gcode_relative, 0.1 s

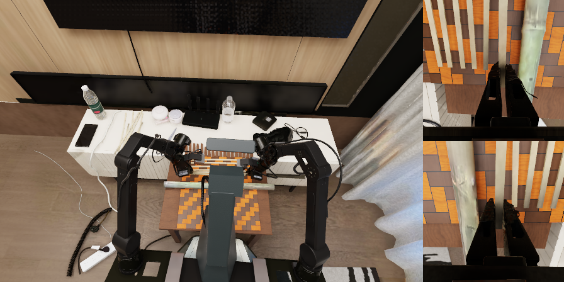R 340 -127 78, 0 38 -93, 100 1 0, 6. L 330 143 80, 3 -37 -93, -100 -7 -1, 7. Camera -147 26 1049, 56 3 -83, 6 -100 1

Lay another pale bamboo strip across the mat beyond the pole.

T1 G91 G1 X1.3 Y0.1 Z-12.1 A0.0 B0.0 C0.0 S0.0
T2 G91 G1 X1.6 Y-0.4 Z-11.5 A0.0 B0.0 C0.0 S0.0
